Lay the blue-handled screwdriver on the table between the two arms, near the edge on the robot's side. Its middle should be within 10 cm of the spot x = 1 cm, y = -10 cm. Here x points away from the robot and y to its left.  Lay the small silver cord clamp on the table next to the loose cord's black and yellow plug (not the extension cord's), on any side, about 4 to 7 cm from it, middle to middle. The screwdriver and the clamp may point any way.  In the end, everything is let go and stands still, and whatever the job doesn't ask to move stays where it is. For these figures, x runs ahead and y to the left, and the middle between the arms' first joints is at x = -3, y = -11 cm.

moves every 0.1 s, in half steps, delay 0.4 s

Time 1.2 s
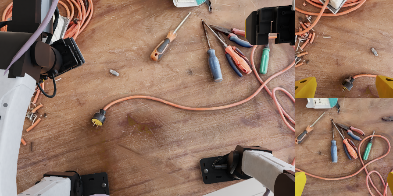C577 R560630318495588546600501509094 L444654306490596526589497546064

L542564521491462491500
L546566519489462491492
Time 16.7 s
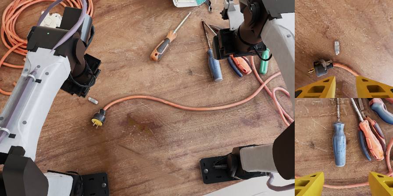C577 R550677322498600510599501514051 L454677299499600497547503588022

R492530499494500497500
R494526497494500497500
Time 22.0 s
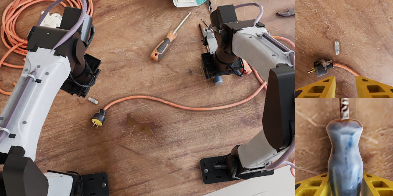C577 R546705316501600497598499521029 L454677299499600497547503588022

R492384521514496504490
R477374505518486504490
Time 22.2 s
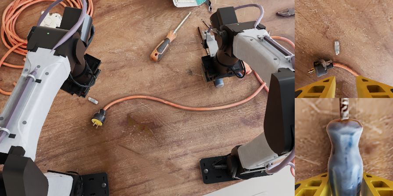C577 R546704314501600496597499523029 L454677299499600497547503588022

R464376484517476506490
R452414458515468506490
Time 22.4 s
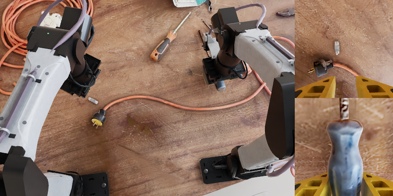C577 R547702311502600492597500523029 L454677299499600497547503588022

R449448452513466506490
R452472446509466505490
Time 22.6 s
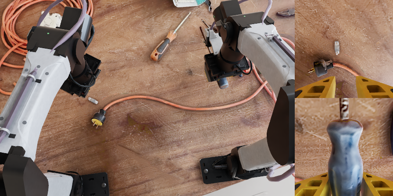C577 R546692310502600491597500524029 L454677299499600497547503588022

R456492429504468502490
R456502423502468502490
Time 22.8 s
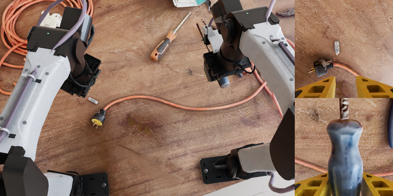C577 R544685308503600492596500528029 L454677299499600497547503588022

R460504425502470502490
R462506425502472502490
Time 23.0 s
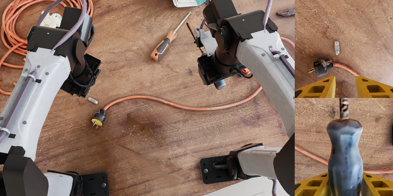C577 R540680306502600498593499537029 L454677299499600497547503588022

R462506423502472502490
R464506423502474502490
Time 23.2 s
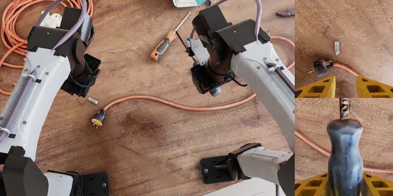C577 R534679299502600498588499548029 L454677299499600497547503588022

R466506424502476504490
R469508422502476504490
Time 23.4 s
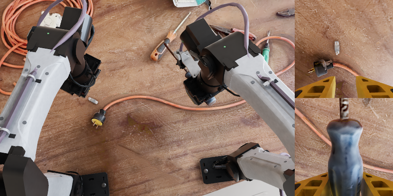C577 R531680295502600498583499555029 L454677299499600497547503588022

R470508424500476502490
R471508422500476502490
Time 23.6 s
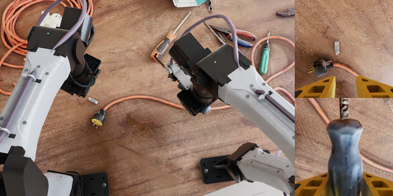C577 R526681287502600499576499565029 L454677299499600497547503588022

R471510422500476504490
R474508425502478504490
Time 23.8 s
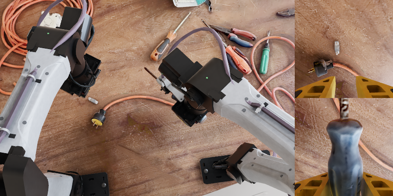C577 R523681281503600499570499572029 L454677299499600497547503588022

R474516427501478506490
R472524426500478504490
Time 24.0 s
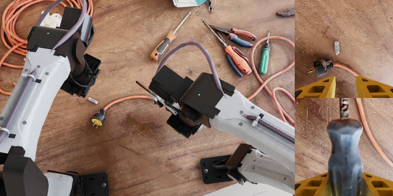C577 R520682275503600499563499578029 L454677299499600497547503588022

R476528431500480504490
R482546444498480502490
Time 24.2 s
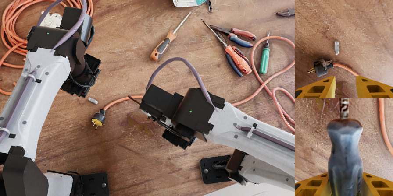C577 R517683268504600499555499584029 L454677299499600497547503588022

R491562457498482500490
R500564466498482496490
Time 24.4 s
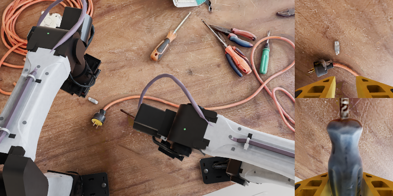C577 R514684262503600500547499588029 L454677299499600497547503588022

R505548474498486496490
R506540487498492498490
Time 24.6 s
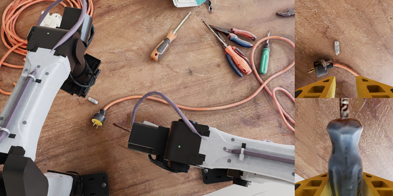C577 R511686257501600501540499592029 L454677299499600497547503588022

R507536493
R511536495
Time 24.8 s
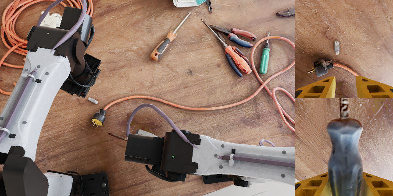C577 R509692253501600501535499594029 L454677299499600497547503588022

R511532495
R511526495
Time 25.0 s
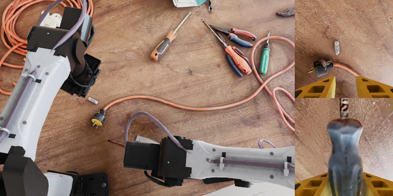C577 R509695252502600501531499595029 L454677299499600497547503588022

R509518495
R509518495
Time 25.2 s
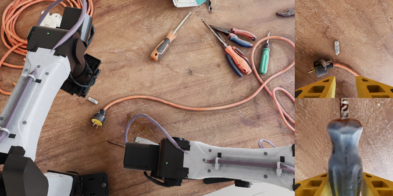C577 R508698251501600501531499595029 L454677299499600497547503588022

R506520497
R508522497
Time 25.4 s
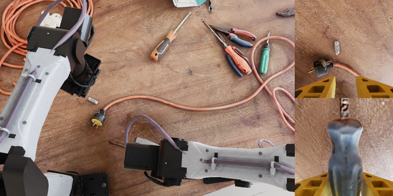C577 R509700251502600501531499595029 L454677299499600497547503588022

R510520497
R510514497
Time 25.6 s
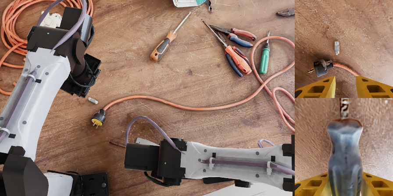C577 R509702251502600501531499595029 L454677299499600497547503588022

R508508497
R508506497
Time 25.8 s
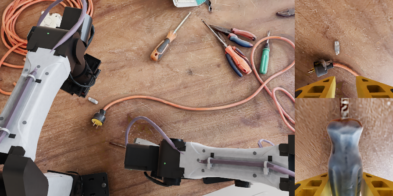C577 R509703251502600501531499595029 L454677299499600497547503588022

R506506497
R506504497
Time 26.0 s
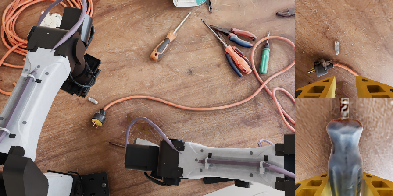C577 R509704251502600501531499595029 L454677299499600497547503588022

R506504497
R506504497
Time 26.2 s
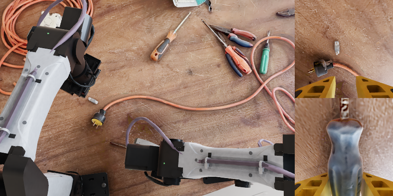C577 R509704251502600501531499595029 L454677299499600497547503588022

hold
hold
hold
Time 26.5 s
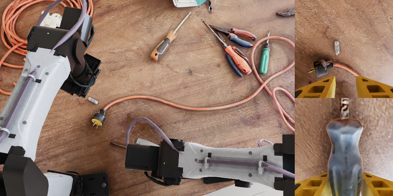C577 R509705251502600501531499595029 L454677299499600497547503588022

hold
hold
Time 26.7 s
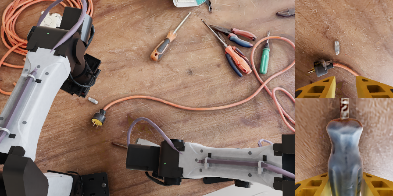C577 R510705251503600501531498595029 L454677299499600497547503588022

R500498500500500500524
R500498500500500500524
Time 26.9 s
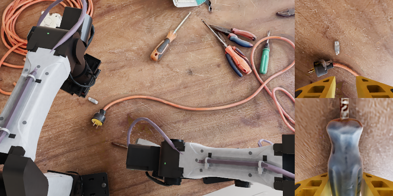C577 R510705251503600501531498595029 L454677299499600497547503588022

R500498500500500500519
hold
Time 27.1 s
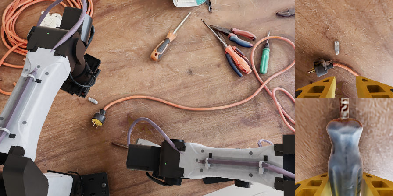C577 R510705251502600501531499595029 L454677299499600497547503588022

hold
hold
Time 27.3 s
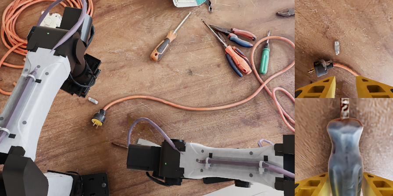C577 R510705251502600501531499595041 L454677299499600497547503588022

R496488500
R490476501
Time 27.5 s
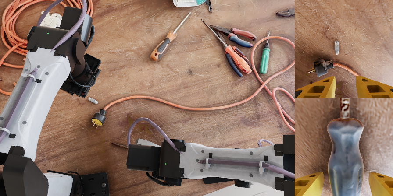C577 R510705251502600501531499595051 L454677299499600497547503588022

R480454502
R461434504499500508500
R453402503501500510500
R457380503501500510500
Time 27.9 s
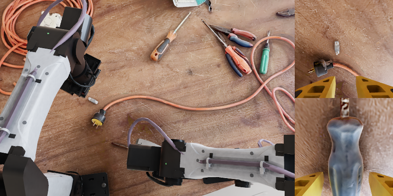C577 R511705251504600501531498595051 L454677299499600497547503588022

R459388503501500512500
R464406502501502512500
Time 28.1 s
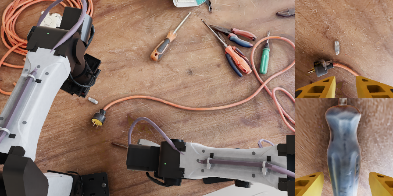C577 R511702251506600500530498595051 L454677299499600497547503588022

R476444501499502508500
R480470502499502506500
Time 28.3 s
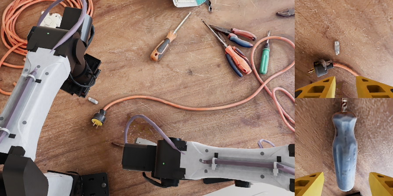C577 R510697251507600500530498595051 L454677299499600497547503588022

R484484500
R486486500
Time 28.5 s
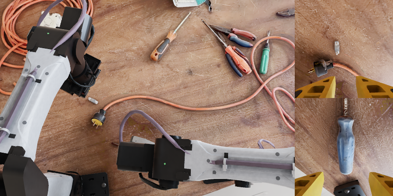C577 R508685251505600501530498595051 L454677299499600497547503588022

R484486500
R484486500
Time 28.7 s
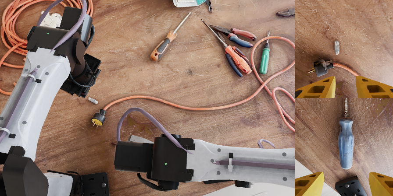C577 R507682251504600501530498595051 L454677299499600497547503588022

R488490501
R494496499
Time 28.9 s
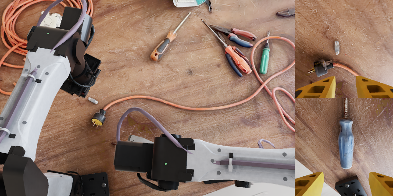C577 R507682251504600501530498595051 L454677299499600497547503588022

hold
hold
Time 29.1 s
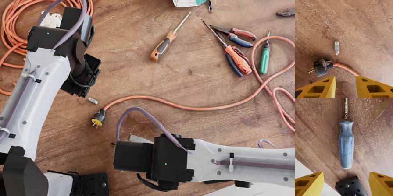C577 R506681251503600501530498595051 L454677299499600497547503588022

hold
hold
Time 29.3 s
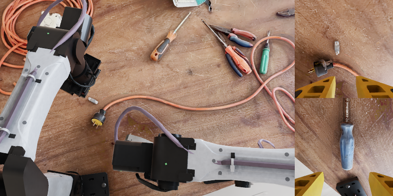C577 R505680251501600501530499595051 L454677299499600497547503588022

hold
hold
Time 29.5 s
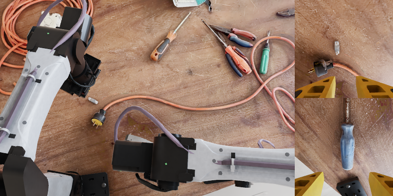C577 R505680251501600501530499595051 L454677299499600497547503588022

hold
hold
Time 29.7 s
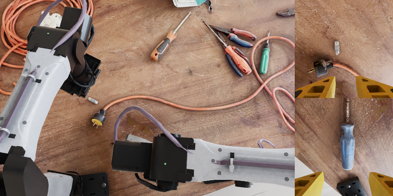C577 R505680251502600500530499595051 L454677299499600497547503588022

hold
hold
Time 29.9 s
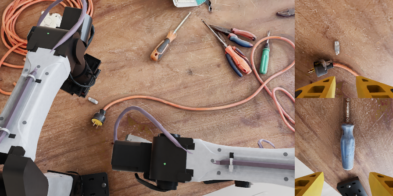C577 R505680251502600500531499595051 L454677299499600497547503588022

hold
hold
